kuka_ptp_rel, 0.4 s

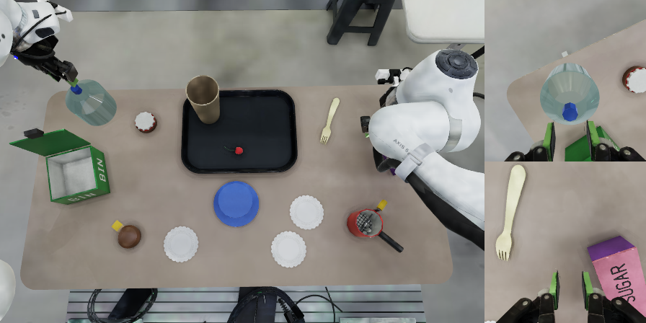R joints 3 14 -1 -112 -1 126 4, 600 -381 81, 0 -1 -100, 1 -100 1, 32. L joints 3 32 0 -69 1 101 25, 716 445 185, 0 0 -100, -36 -93 0, 42. Camera 314 -17 875, 25 1 -97, -1 -100 -1

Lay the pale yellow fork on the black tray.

R: PTP_REL {A1 4.32, A2 7.87, A3 0.21, A4 9.96, A5 0.12, A6 -2.18, A7 16.45}
R: GRIP(32.0)
L: PTP_REL {A1 -0.03, A2 0.13, A3 0.01, A4 -0.56, A5 0.00, A6 0.64, A7 -0.03}
L: GRIP(41.5)
